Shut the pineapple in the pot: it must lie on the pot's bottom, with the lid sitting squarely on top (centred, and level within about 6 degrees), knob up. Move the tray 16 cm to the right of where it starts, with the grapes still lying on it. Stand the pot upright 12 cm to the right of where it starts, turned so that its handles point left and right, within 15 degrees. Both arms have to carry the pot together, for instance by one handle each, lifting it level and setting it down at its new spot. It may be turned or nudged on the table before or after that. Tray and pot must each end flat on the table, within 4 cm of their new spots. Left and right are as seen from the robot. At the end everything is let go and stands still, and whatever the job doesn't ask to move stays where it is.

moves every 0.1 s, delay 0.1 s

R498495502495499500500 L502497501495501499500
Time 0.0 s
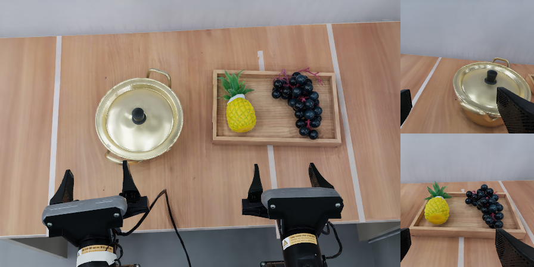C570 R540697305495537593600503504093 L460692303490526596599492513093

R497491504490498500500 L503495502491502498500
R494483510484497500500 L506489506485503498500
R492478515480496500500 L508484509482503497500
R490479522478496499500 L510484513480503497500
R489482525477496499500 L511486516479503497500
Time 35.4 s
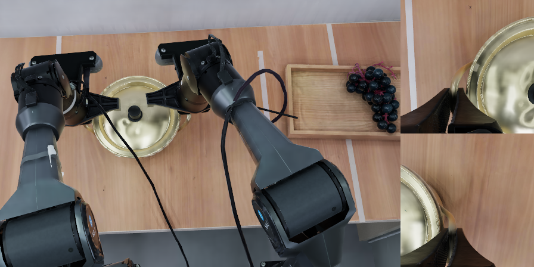C570 R497707337485598514598513516009 L448706331503598518600496508010

R501503497498500500495
R501503497498500500495
R501503497498500500506
R501503497
R501503497
R501502497
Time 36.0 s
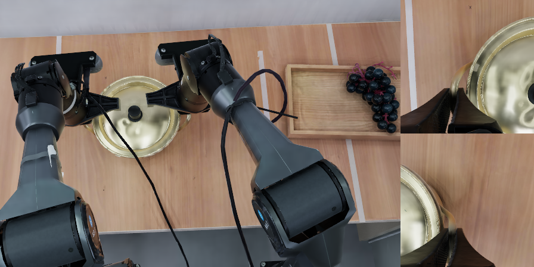C570 R497707337485598514598513516009 L448706331503598518600496508010

R500502497
R500502497
R500502497
R500502497
R500502497
R501502497
R501502498
R500502498
R500501498
R500501498
R500502498
R500501498
R500501498
R500501498
R500501498
R500501498
hold
R501493499 L501491500
R501484499 L501483500
R504473499 L504472500
R507464500 L507463501
R521470501 L521469501
R534480501 L534480501
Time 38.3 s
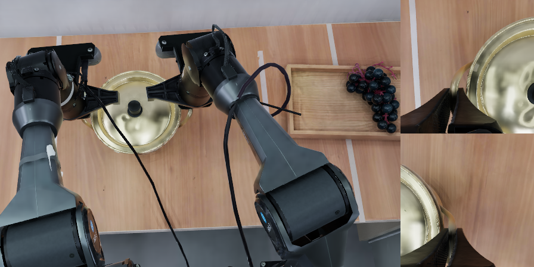C570 R498700337485598512598513515009 L450699332503598517600496508010

R530490500 L530490501
R532494500 L532495500
R536496500 L534496500
R532496499 L532496500
R534496500 L534497501
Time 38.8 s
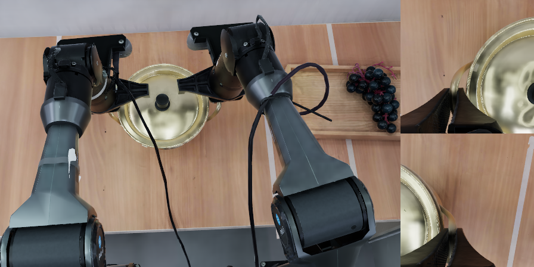C570 R512697338485598512598513516009 L464696333503598518600496508010

R537496500 L536497501
R532496500 L532497501
R526507499 L525509501
R521519499 L519521502
R514526499 L512529503
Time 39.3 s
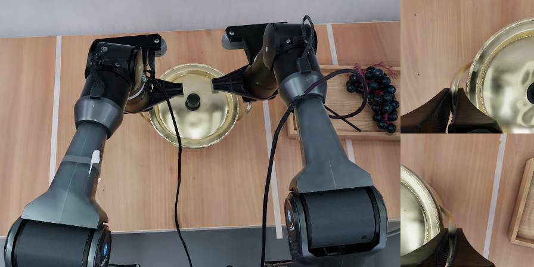C570 R525698338485598511598514515009 L477697333503598518600496508010

R507528502 L507532504
R503521503 L502525504
R501514503 L499518504
R501506502 L499509504
R500502501 L499505503
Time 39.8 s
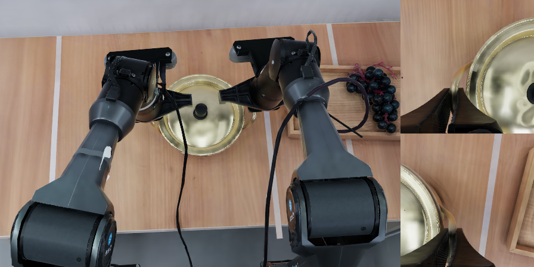C570 R528707338484598511598514515009 L479706333502598517600496508010

R500501500501500500514 L499504502500500501514
R500501500501500500510 L499504502500500501508
L499505501
R501499502 L498505499
R502499503 L498505499
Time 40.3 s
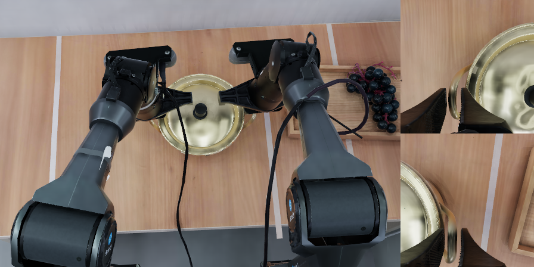C570 R528708337484598510598515515020 L480706334503598519599496509018

R502499503 L498505498
R501499503 L498505498
R502489503 L497495498
R502478503 L497485498
R508468496506501498518 L492475490502501503519
R514462490511503496518 L486470481505501504519
R521462483515506493539 L481471472508501505539
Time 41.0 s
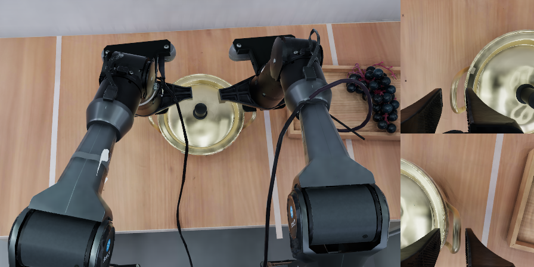C570 R528703336484598513598514516033 L479700334503597523599495509031

R526467478517508491531 L477476466509501506531
R527472478517508491540 L476482466508500506540
R525475482517507492527 L477484470508500506527
R518482491512505495514 L483492479504500505513
R512489498508503497500 L488500487501500504500
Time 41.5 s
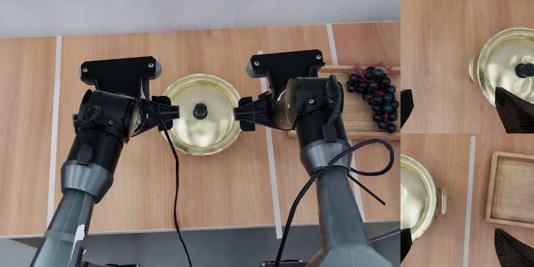C570 R536691327493594532599503510092 L474687324500592539600497508090

R507493503505502498500 L491505492498500503500
R506495503504502498500 L492507494497500503500
R505495504504502498500 L493506495497500503500
R505495504504501498500 L494506495497501503500
R504495504503501498500 L494506495497501503500
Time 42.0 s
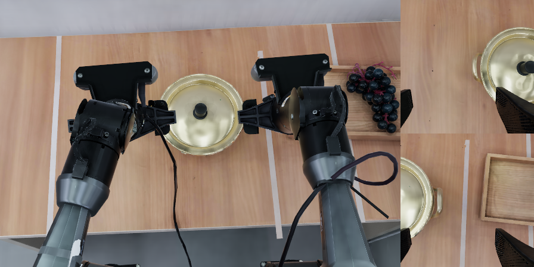C570 R537690326495594535600502508092 L473687323499591540600497508091

R504495503503501498500 L494506495497501503500
R504495503503501499500 L494506495497501503500
R504495503503501499500 L494506495497501503500
R503495503503500499500 L494505495497501503500
R503495503503500499500 L496504497498500502500
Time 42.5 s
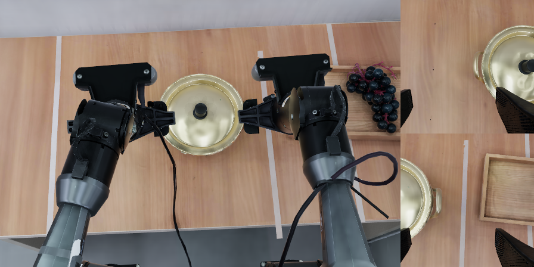C570 R538690326496594535600502508092 L472687322499592539600498508091

R503495503503501499500 L497502498
R503495503503501499500 L498502499
R503495503503501499500 L499502499
R503495503503500499500
R503495503503500499500
R503495503503500499500
R503495503503501499500
R503495503503501499500
R503495503503501499500
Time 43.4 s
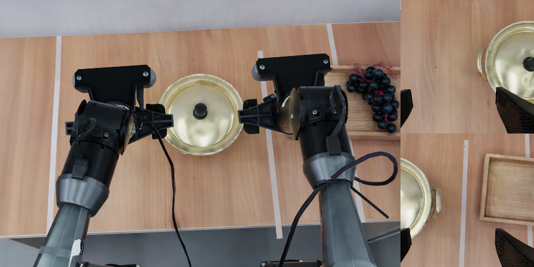C570 R538690326496594535600502508092 L471688321497592538600500508091

R503496503503500499500
R503495503503500499500
R503496503503500499500
R503496503503501499500
R503496503503501499500
R503497503
R503497503
R503497503
R503497502
R503497502
R502498502
R502498502
R502499502
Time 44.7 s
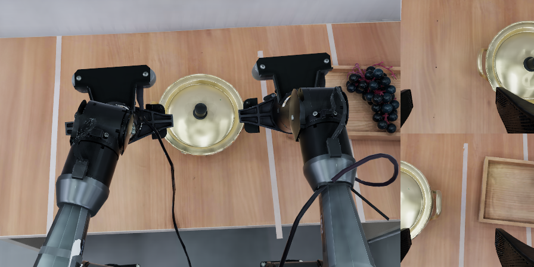C570 R538689327496593537600501508092 L471688321497592538600500508091

R502499501
R502498501
R502498501
R502498501
R502498501
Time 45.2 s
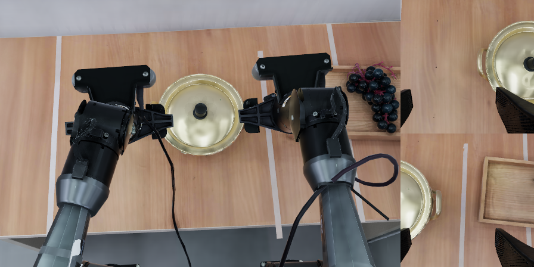C570 R538689327496593537600501508092 L471688321497592538600500508091

done
